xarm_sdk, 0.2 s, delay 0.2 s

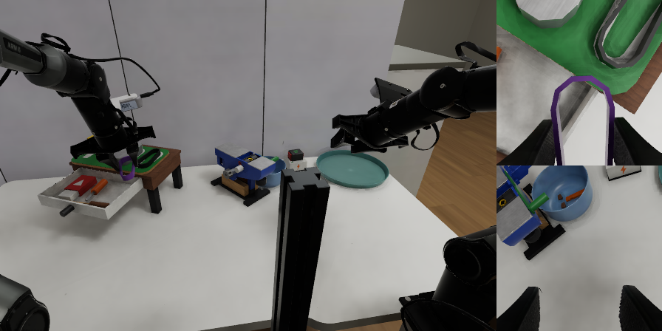R 282 -231 230, 70 26 -67, 2 -94 -34, 45. L 396 236 171, 37 -7 -93, 14 -98 14, 33. Camera -224 70 498, 85 -16 -50, -18 -98 0
right.set_servo_cartesian([282.0, -231.4, 229.8, -152.9, -41.3, -17.6])
right.set_gripper_position(383)
left.set_servo_cartesian([396.2, 236.4, 170.7, 171.6, -20.6, 11.3])
left.set_gripper_position(277)

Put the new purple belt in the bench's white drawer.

right.set_servo_cartesian([286.4, -254.0, 223.8, -165.7, -41.8, -3.7])
right.set_gripper_position(391)
left.set_servo_cartesian([403.9, 281.6, 150.6, 180.6, -23.4, 9.8])
left.set_gripper_position(0)
